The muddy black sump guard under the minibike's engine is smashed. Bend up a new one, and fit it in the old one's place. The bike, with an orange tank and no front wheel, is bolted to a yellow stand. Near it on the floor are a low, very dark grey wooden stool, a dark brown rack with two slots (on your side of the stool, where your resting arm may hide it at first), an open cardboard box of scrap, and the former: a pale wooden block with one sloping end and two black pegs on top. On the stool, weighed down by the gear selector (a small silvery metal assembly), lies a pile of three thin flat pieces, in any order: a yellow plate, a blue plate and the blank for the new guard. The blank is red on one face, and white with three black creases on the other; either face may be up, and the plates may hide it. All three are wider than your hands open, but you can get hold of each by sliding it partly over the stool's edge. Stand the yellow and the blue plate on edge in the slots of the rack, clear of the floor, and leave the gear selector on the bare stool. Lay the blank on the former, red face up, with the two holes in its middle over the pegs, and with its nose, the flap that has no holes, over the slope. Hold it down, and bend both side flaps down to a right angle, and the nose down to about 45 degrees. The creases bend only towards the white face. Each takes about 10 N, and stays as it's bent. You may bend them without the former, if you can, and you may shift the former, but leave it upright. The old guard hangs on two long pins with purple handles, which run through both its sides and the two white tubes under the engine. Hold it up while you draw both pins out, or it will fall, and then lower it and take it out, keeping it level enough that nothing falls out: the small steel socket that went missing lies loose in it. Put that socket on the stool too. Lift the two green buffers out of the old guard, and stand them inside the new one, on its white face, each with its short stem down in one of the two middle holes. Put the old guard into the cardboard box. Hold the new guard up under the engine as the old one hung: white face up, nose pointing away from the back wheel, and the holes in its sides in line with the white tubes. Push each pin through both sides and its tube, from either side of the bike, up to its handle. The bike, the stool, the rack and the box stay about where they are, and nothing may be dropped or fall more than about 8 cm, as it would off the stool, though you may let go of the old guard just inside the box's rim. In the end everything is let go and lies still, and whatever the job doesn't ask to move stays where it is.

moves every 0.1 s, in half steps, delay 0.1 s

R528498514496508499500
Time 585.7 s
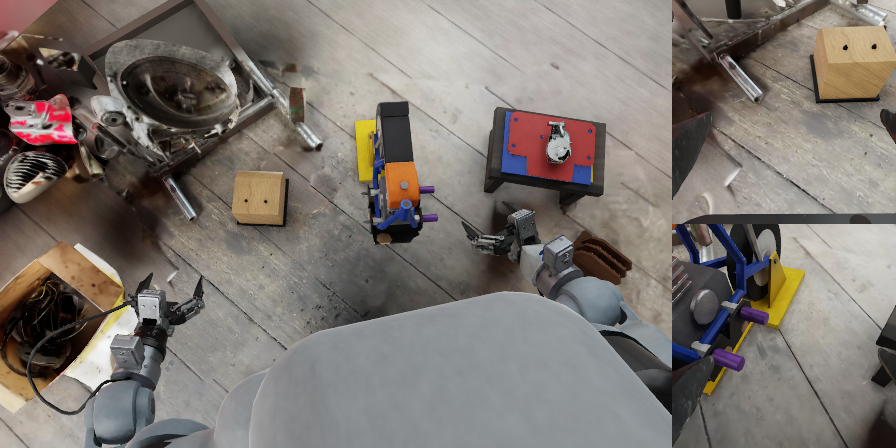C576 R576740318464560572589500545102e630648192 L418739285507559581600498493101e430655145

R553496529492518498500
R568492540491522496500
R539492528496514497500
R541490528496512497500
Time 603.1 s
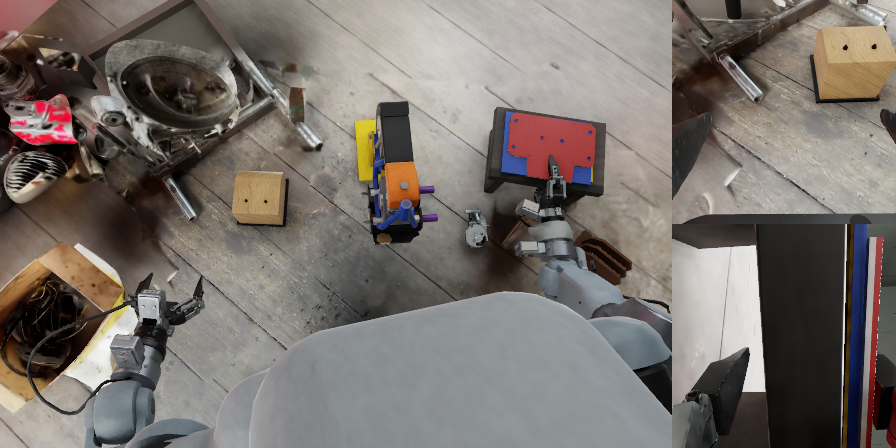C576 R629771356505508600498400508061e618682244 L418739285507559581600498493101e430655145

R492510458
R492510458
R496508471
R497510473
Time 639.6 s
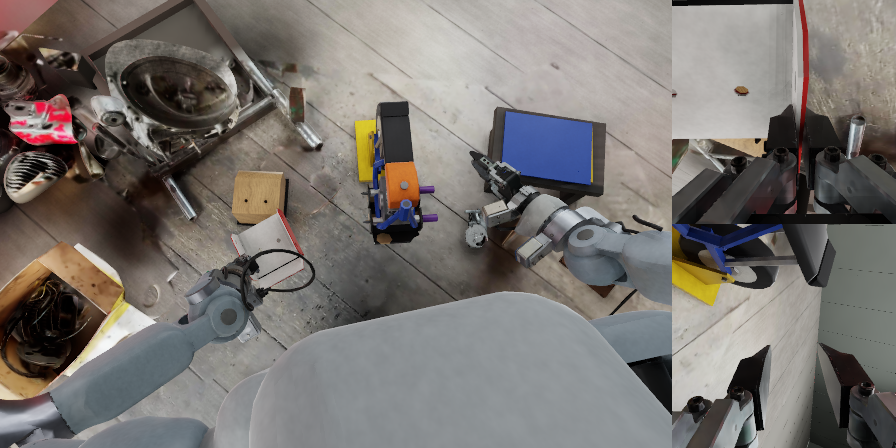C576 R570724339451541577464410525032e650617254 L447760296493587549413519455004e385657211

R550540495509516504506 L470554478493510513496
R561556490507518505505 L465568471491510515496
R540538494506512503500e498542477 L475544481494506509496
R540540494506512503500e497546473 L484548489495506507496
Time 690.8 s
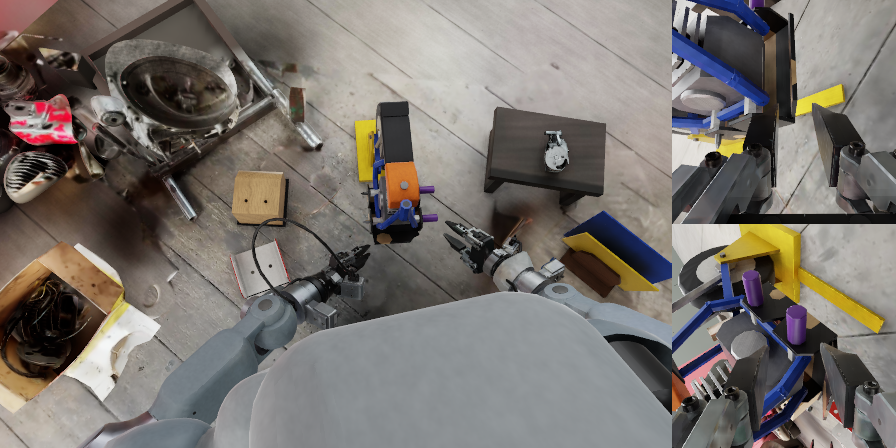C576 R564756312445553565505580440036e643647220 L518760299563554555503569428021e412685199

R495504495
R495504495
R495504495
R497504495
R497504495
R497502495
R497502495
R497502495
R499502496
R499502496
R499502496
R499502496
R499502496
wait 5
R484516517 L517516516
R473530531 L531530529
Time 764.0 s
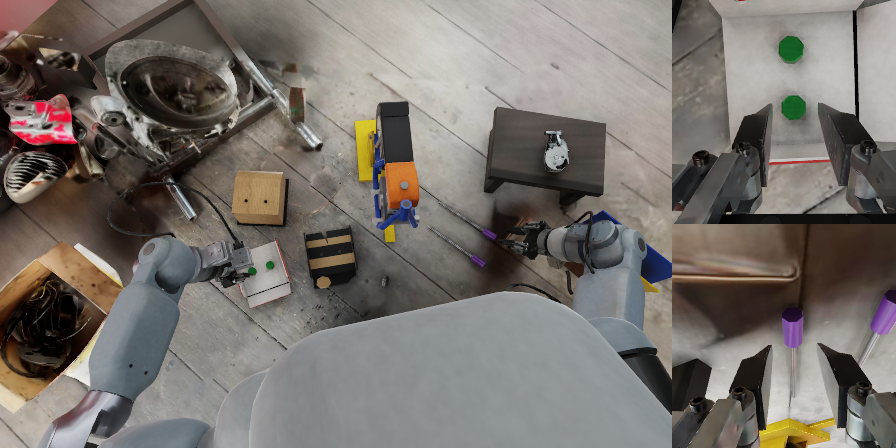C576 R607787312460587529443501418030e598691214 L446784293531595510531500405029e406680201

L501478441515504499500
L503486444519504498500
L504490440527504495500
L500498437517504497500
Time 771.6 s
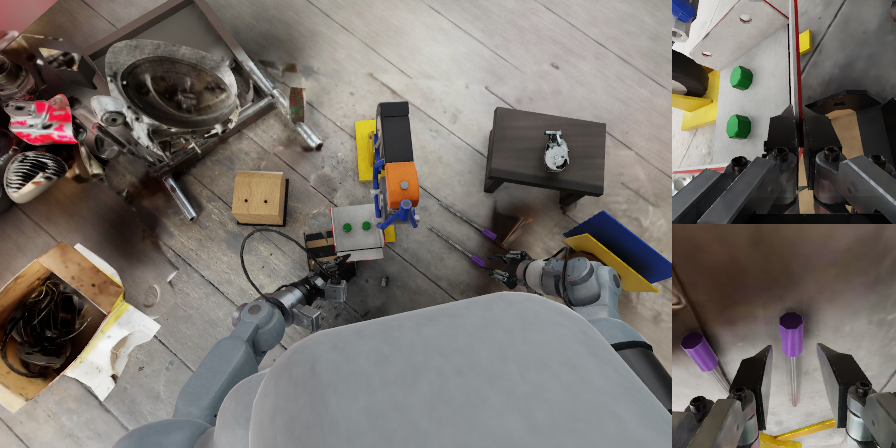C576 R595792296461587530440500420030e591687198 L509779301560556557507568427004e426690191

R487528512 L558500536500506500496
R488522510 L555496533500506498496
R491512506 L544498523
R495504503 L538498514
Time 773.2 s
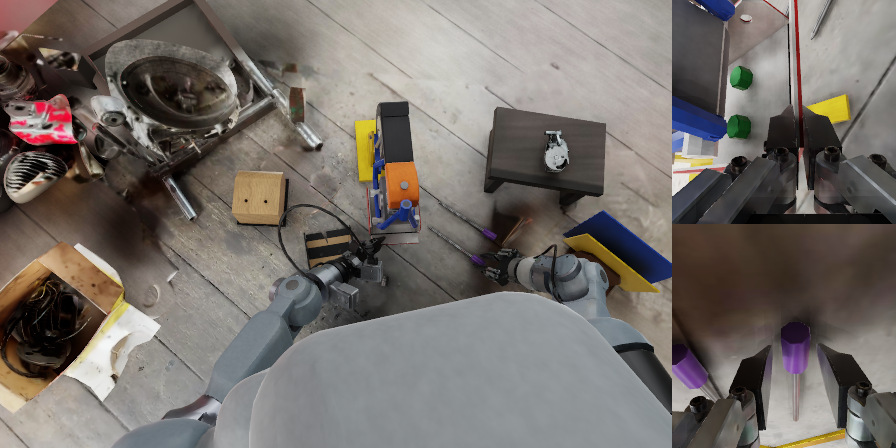C576 R593797298461587530440500420030e591689201 L529776310563556554503568427004e435696202

hold
hold
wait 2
R500500500500498500470 L498494500
R500500500500498500470 L498486500
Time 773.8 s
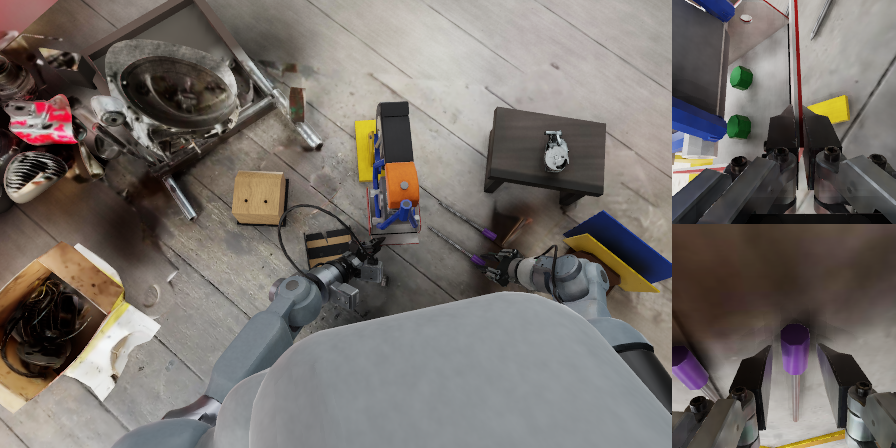C576 R593797298461587530440501420026e592689201 L529775309563556554504568427004e435696201

R500500500500500500480 L500480502
R498500500500500500484 L500478502
R498500500500500500484 L497478504
R500500500500500500484 L498480502
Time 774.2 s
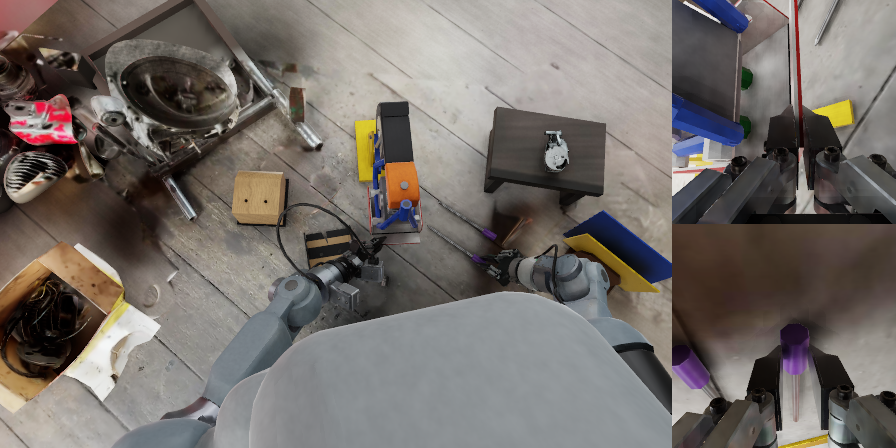C576 R594797298461587530441501420017e592688201 L530772309563556554503568426004e434696201

R501472504506496499490 L497482504
R500442510511490496490 L500484502
R500454508509492498490 L497492504
R503466517517488495490 L498496502
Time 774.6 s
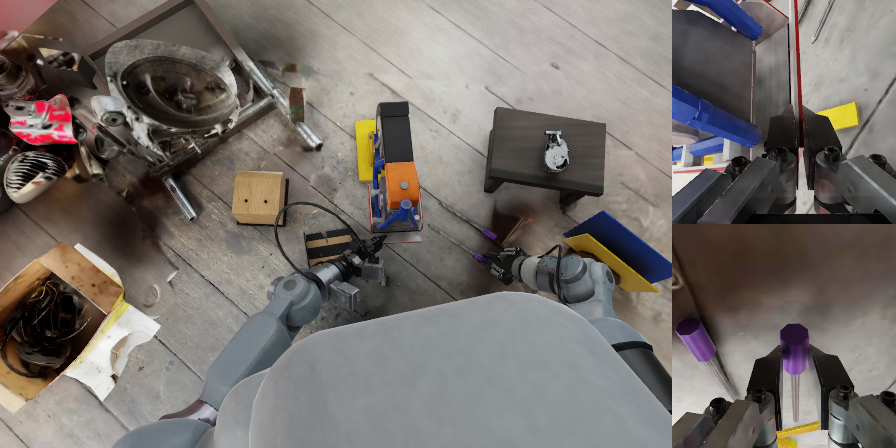C576 R594790300461586532444506417017e593687198 L530769309563556554503568427004e433695200

R506470524526482493490
R507466526530478492490
R507468526530476492490
R510470524530476492490
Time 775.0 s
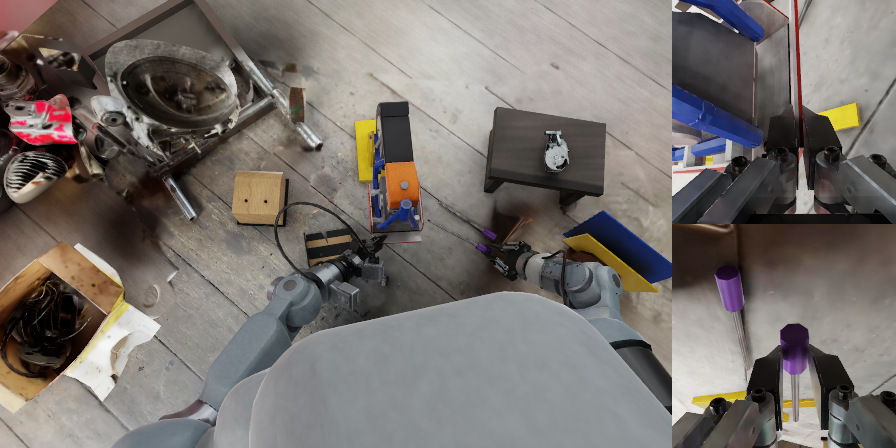C576 R594784305460581542455523414017e594684195 L529769309563556554503568427004e433695200

R510470524530478492490
R510472524530478492490
R508472524530478492490e545474497
R508472524530478492490e557470501
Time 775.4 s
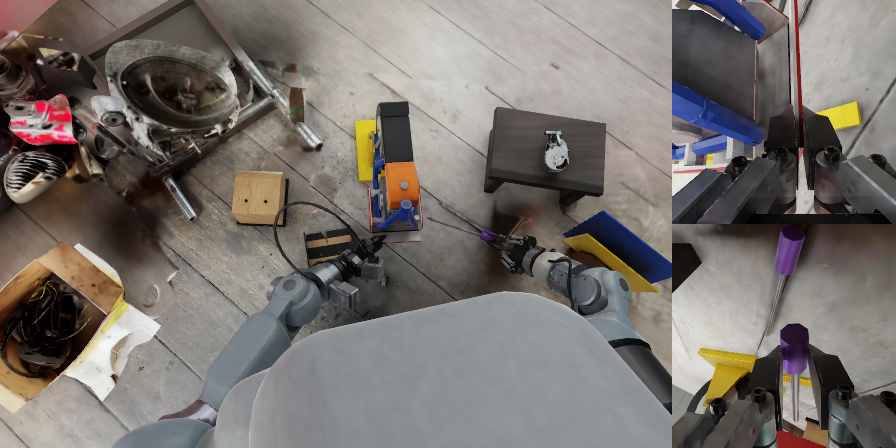C576 R595777311457573553471545415017e598682194 L529769309563556554504568427004e433695200

R505476517528476491490
R502476519528476491490
R506474524530478492490e550476516
R505484515517486495490e558470515
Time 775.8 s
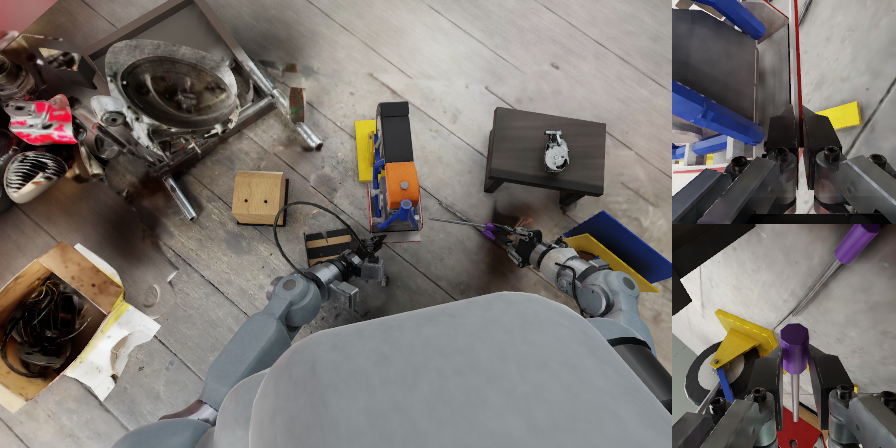C576 R596769319451561563490567427017e608677195 L529769309563556554504568427004e433695200

R501492504511486496490
R498488508515486495490
R504484513517486495490e560464528
R501494504511490498490e556464525
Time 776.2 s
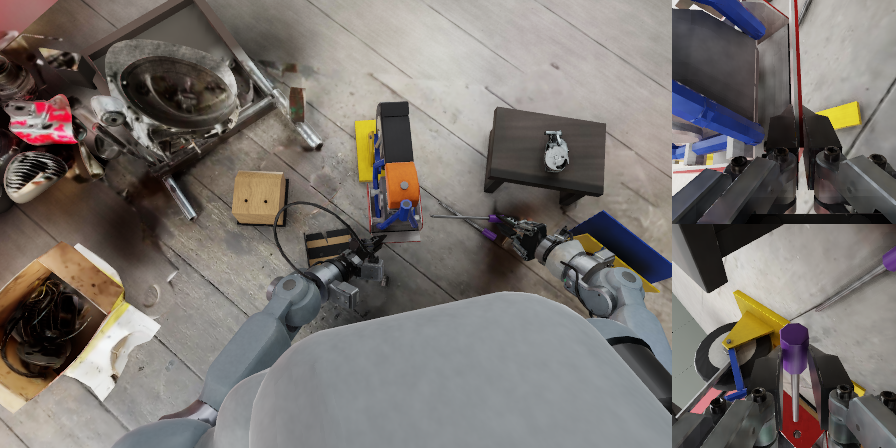C576 R597766321448556564498574433017e616673198 L529769309563556554504568427004e433695200

R495504495505494497490
R487504495502496498490
R485496503504496499490e529478516
R485492505506494499490e538470524
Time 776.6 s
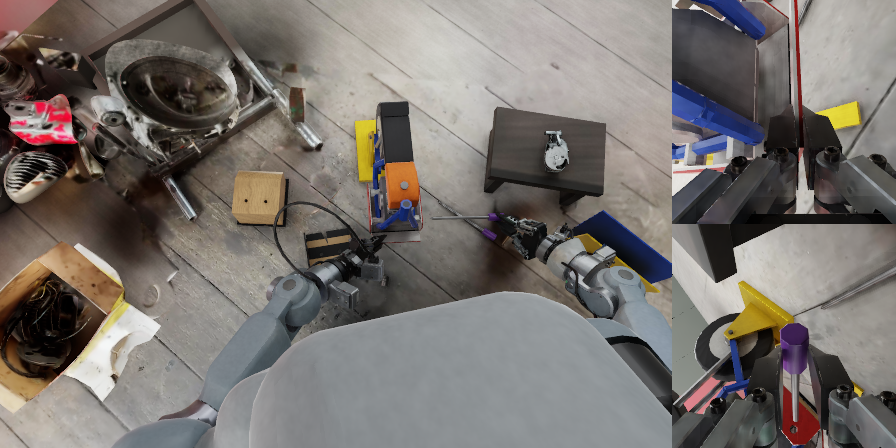C576 R596766321446554565501577437017e623668202 L529769309563556554504568427004e433695200

R484496499505492497490
R486500497
R494500501e520484514
Re520486514
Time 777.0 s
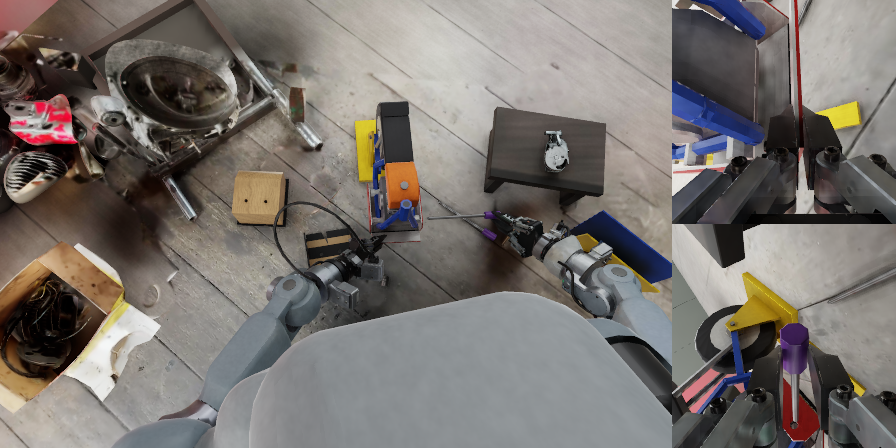C576 R594765322445553565504579439017e627665204 L529769309563556554504568427004e433695200

R499502496
R499502496
hold
hold
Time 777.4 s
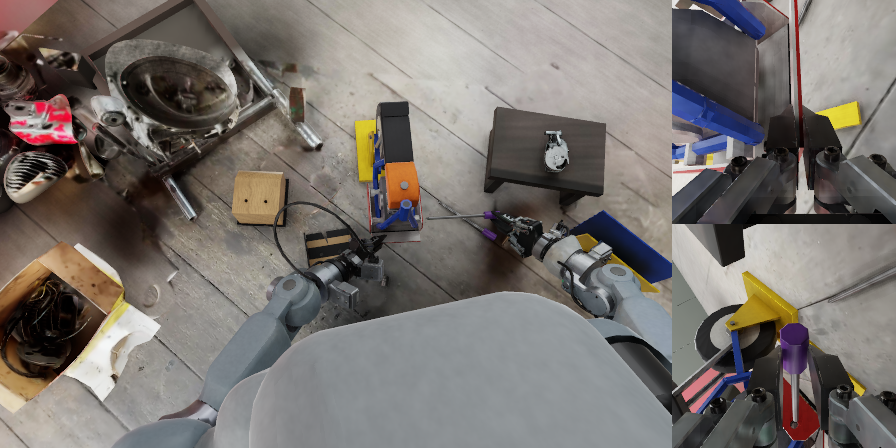C576 R593765322444553564505579439017e629663206 L529769309563556554504568427004e433695200

hold
R494500501
R488500500502500502490 L500502502
R484500499e520484520
R482500499e529476528
R484502497500498502490
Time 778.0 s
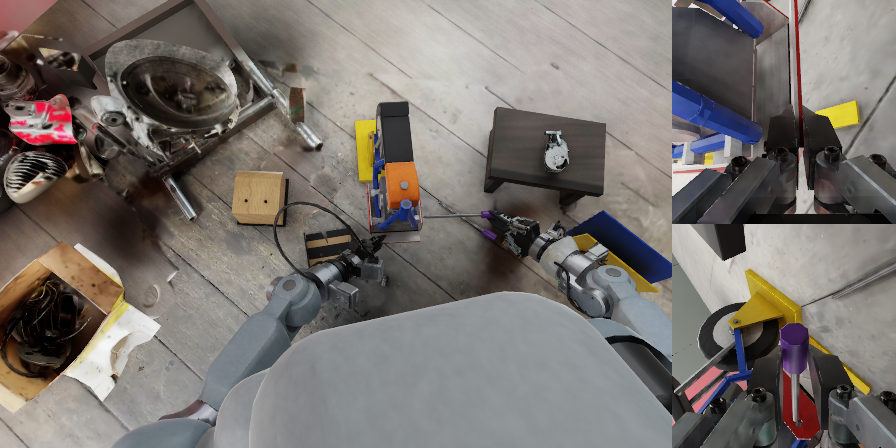C576 R592764323444551565503580440017e631662207 L529769309563556554504568426004e433695200

R481502494
R484500499e515488517
R483498503e518484522
R480498498
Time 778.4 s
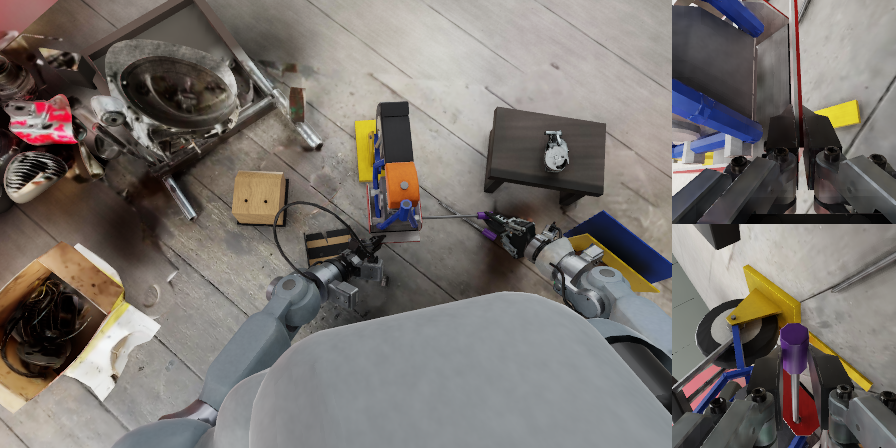C576 R589765322444551565502580439017e633659210 L529769309563556554504568427004e433695200

R480498500
R482498500
R482498500e511492516
R482498500e515488519
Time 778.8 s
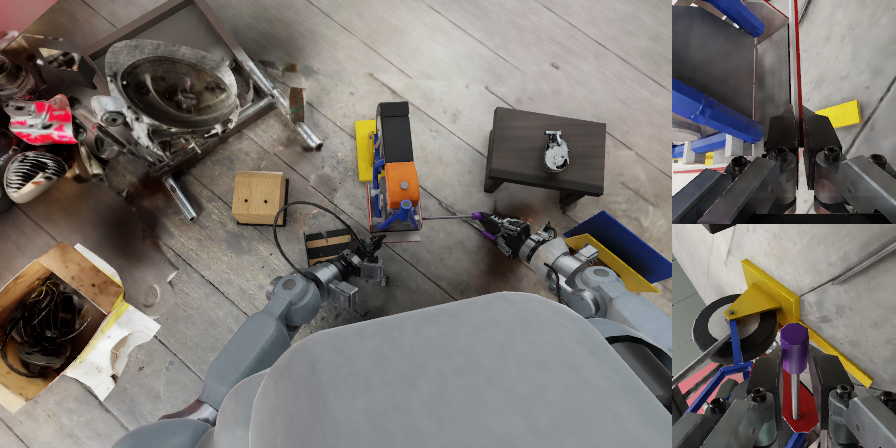C576 R586765321444551565503580439017e635658211 L529769309563556554504568427004e433695200

R482498500
R481498502
R481498502
R481498502
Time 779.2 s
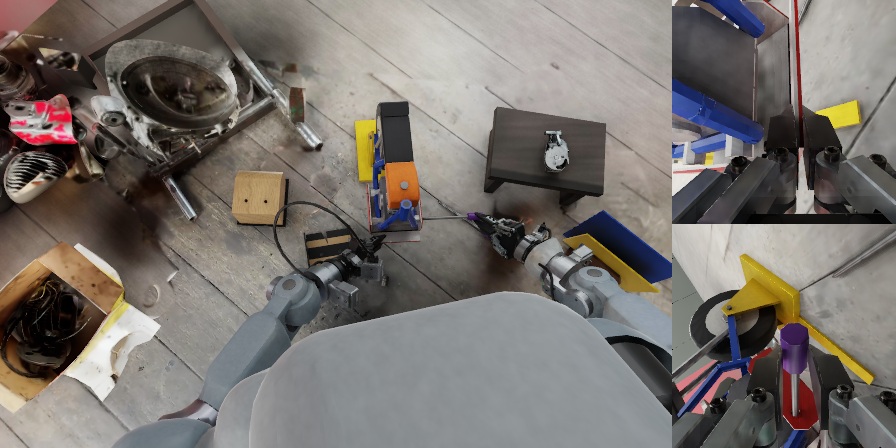C576 R583765321444551565503580439017e636657214 L529769309563556554504568427004e433695200

R482498500e506496511
R484498501e506496511
R484498501
R481498502
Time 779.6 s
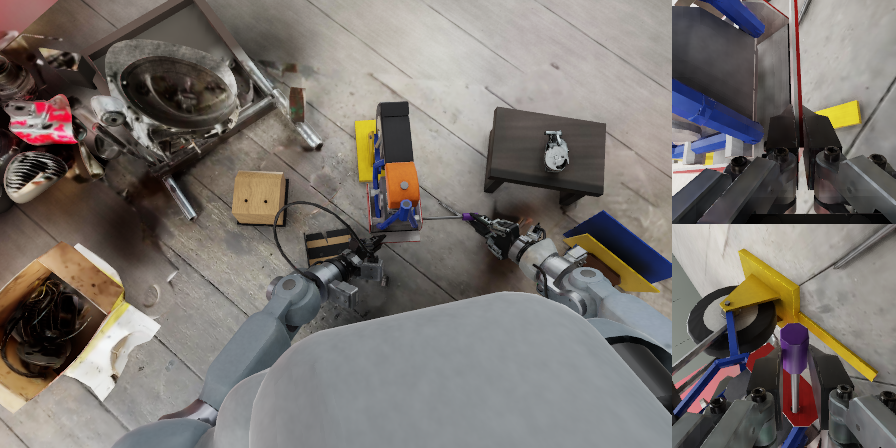C576 R580765321444551565503580439017e636657214 L529769309563556554504568427004e433695200

R481498502
R481498502
R481498502
R482498500
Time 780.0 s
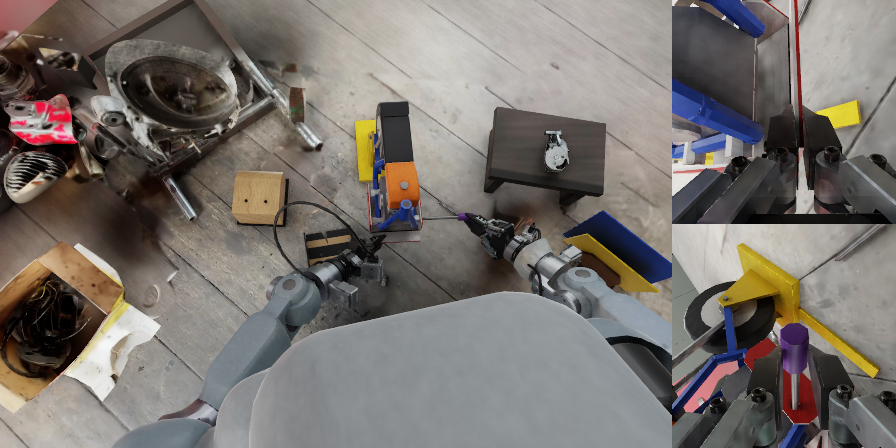C576 R577765321444551565503579439017e636658214 L529769309563556554504568427004e433695200

R482498500
R487498502
R493498503e503498507
R495498503500498500514e505498507
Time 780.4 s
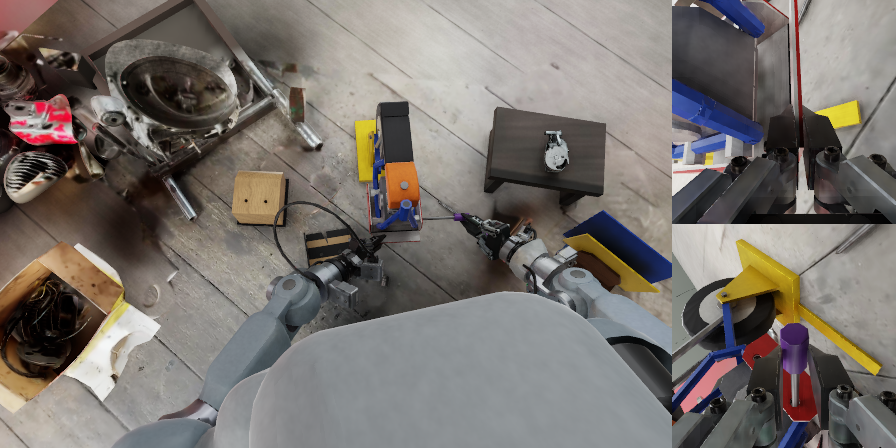C576 R575765321444551565503580439017e636658214 L529769309563556554504568427004e433695200

R496498501500498500514
R496498501500498500513
R498498502500500500505
hold
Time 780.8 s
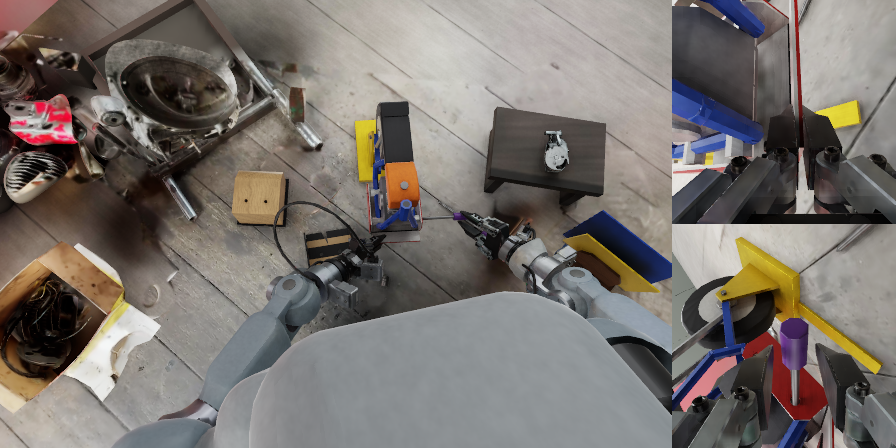C576 R575765321443551564503579439029e636658215 L529769309563556554504568427004e433695200

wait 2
R508502502
R512502502
R516504501
R518502501
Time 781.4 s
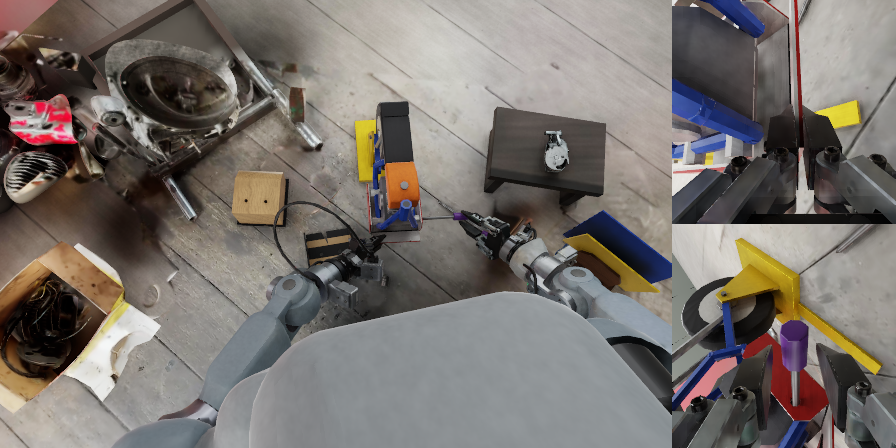C576 R576765321443551564503579439030e636658215 L529769309563556554504568427004e433695200

R518504501
R518502501
R512502502
R512502502
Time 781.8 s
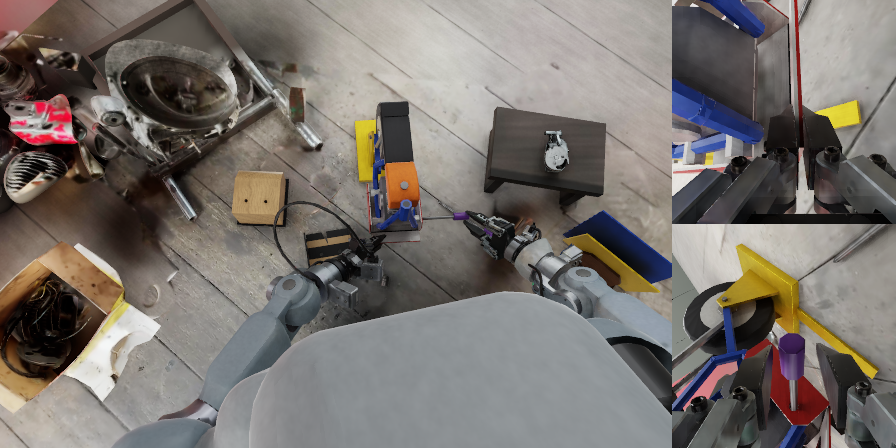C576 R579765321443551564503579439030e637657215 L529769309563556554504568427004e433695200

R514502501e508492514
R516502503e511490516
R516504503
R514504501
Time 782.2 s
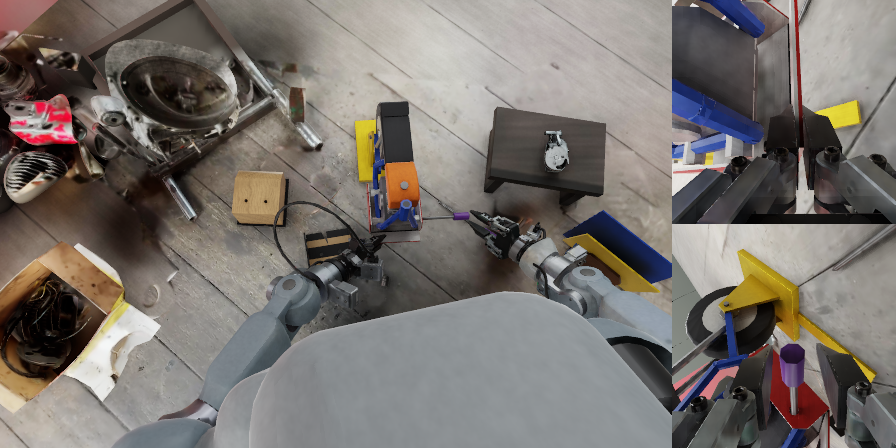C576 R581766321443551565503579439030e638656217 L529769309563556554504568427004e433695200

R516502501 Le493498507
R512502502 Le493498507
R507500503
R502498502
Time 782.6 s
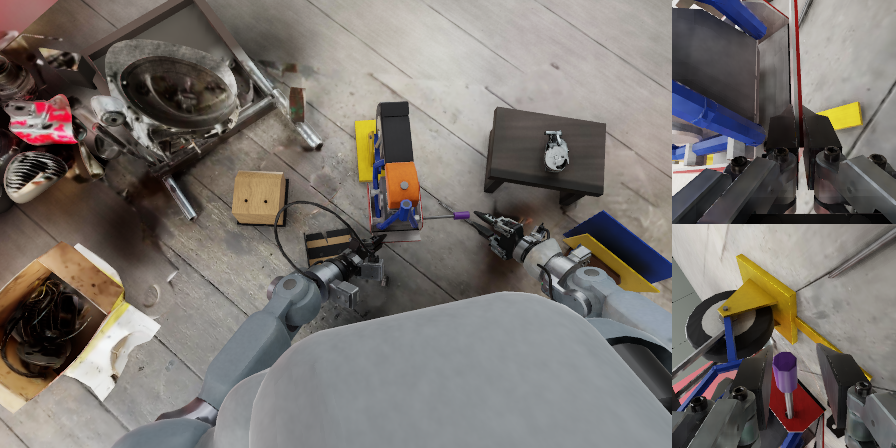C576 R583766321444552564503579439030e638656217 L529769310563555554504568427004e432695201

hold
hold
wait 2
R500498502500498500470
R500500502500500500470
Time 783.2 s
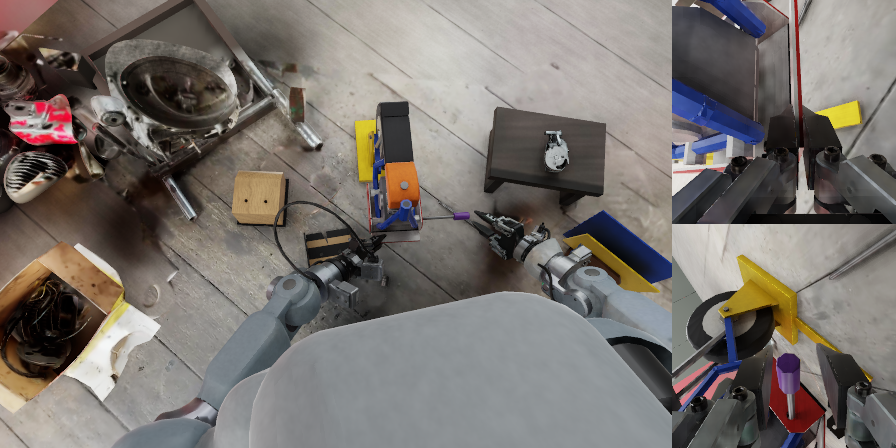C576 R584766321443551564503579439025e638656218 L529769309563555554504568427004e432695201

R502500502500500500480
hold
hold
hold
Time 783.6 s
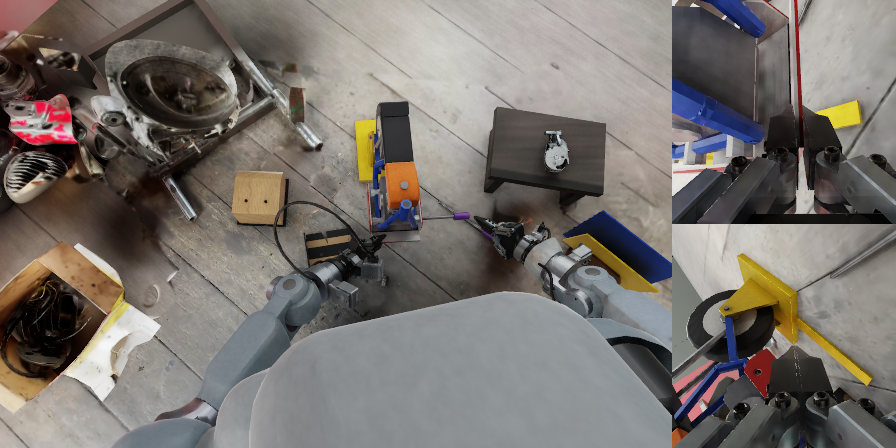C576 R584766322443551564503579439000e638656218 L529769309563556554504568427004e432695201

hold
R494500501
R488498500
R484494501
R486496499
R486498497
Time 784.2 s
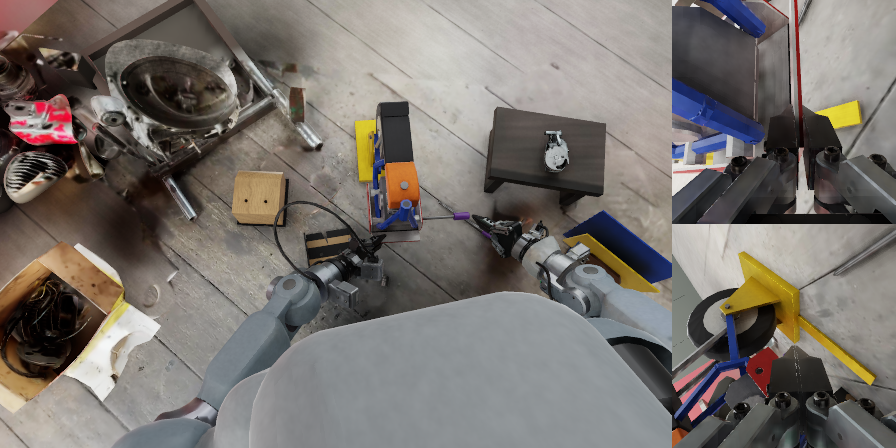C576 R582765322443551564503580439000e638656218 L529769309563556554504568427004e432695201

R487500495
R483500495
R483500495e503498505
R481500492e503498505
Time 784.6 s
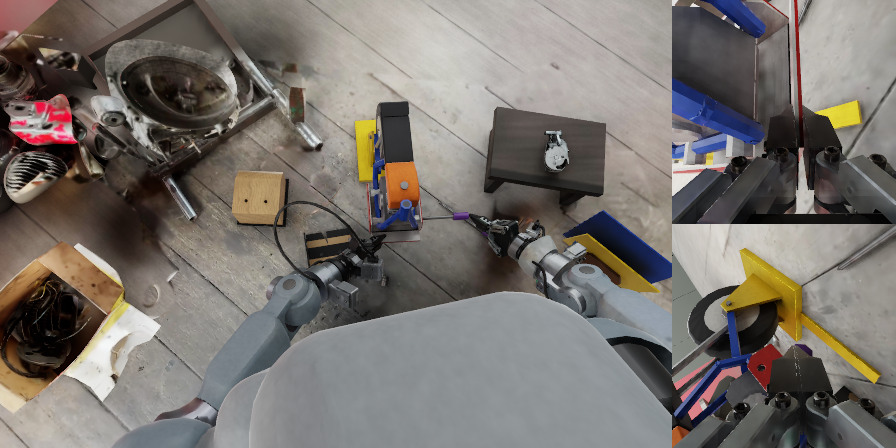C576 R579765322444552565503579439000e638656218 L529769309563556554504568427004e432695201

R482498497
R482498499
R482500499
R480500496
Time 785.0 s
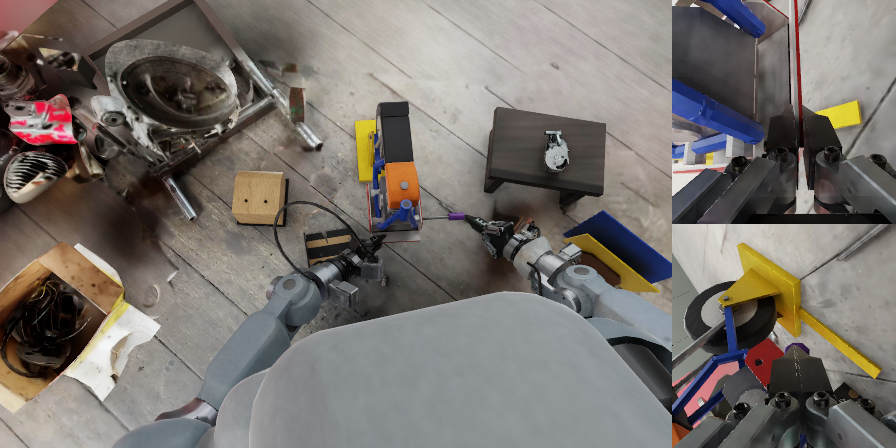C576 R577765322443552564503579439000e638656218 L529769309563556554504568427004e432695201

R480500498
R480500498
R480500498
R486500497
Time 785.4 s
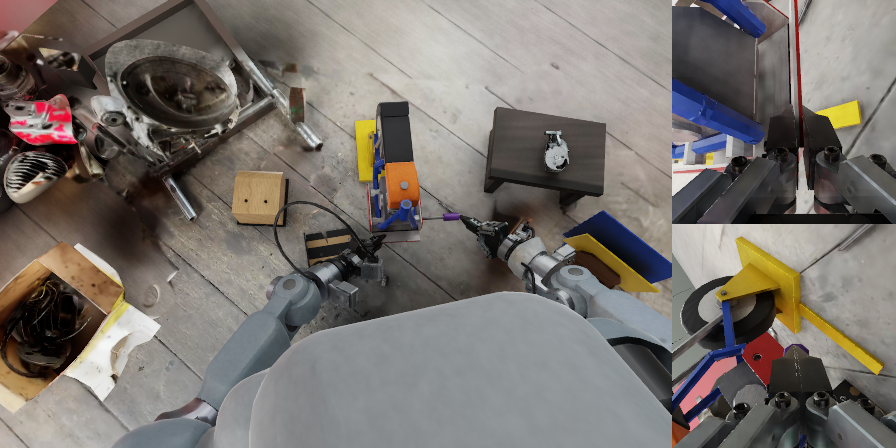C576 R574765322443552564503579439000e638657218 L529769309563556554504568427004e432695201

R486498497
R484500497
R480500496
R480500498
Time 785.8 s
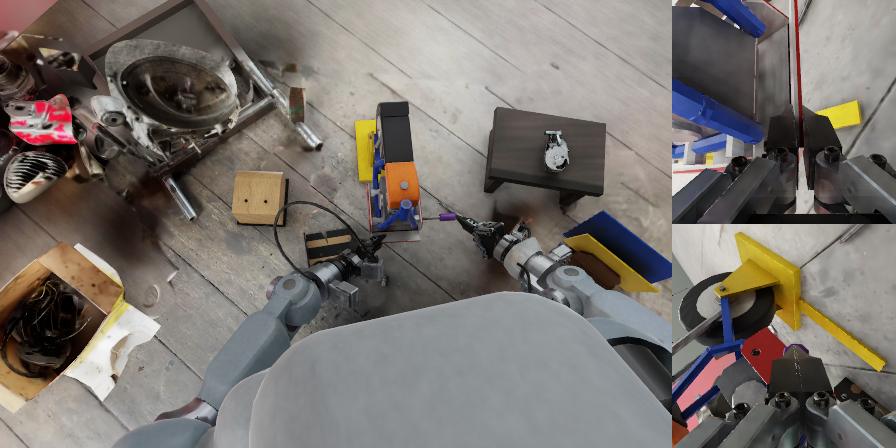C576 R572765321443552564503579439000e637657217 L529769309563556554504568427004e432695201

R480500498
R480500498
R480500496
R486500497
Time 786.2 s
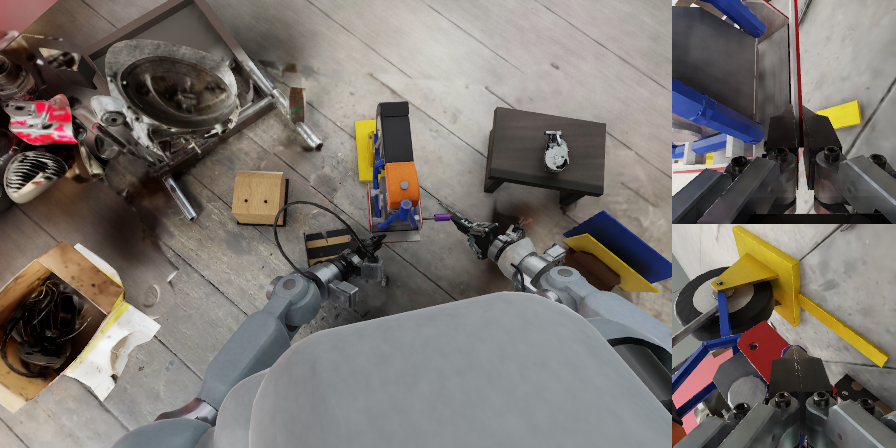C576 R569765321443552564503579439000e636658217 L529769309563556554504568427004e432695201

R486500497
R484500499
R480498498
R480498498
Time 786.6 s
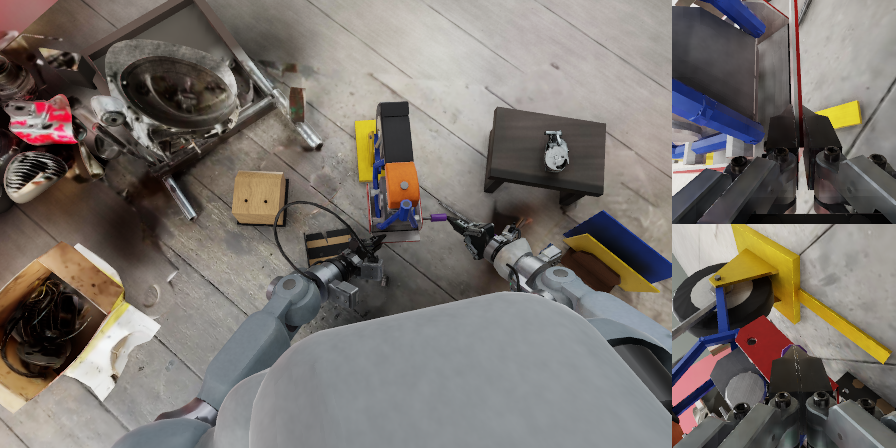C576 R566765321443552564503579439000e636659217 L529769309563556554504568427004e432695201

R482500499
R484500499
R484500497
R480498496
